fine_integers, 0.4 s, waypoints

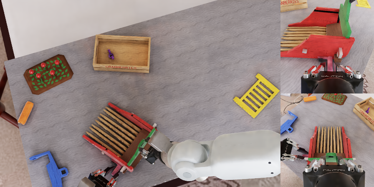R 398 -53 241, 40 32 -86, 65 -76 1, 30. L 359 55 99, 41 -58 -71, -77 -64 8, 25. Camera 164 15 1458, 32 -8 -95, -25 -97 0
39760,-5326,24115,-27000,-9935,-7473,2989,35949,5518,9861,23607,-10620,9232,2496

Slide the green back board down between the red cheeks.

39709,-5364,22205,-27021,-9904,-7401,0,35964,5522,9861,23620,-10614,9243,2574
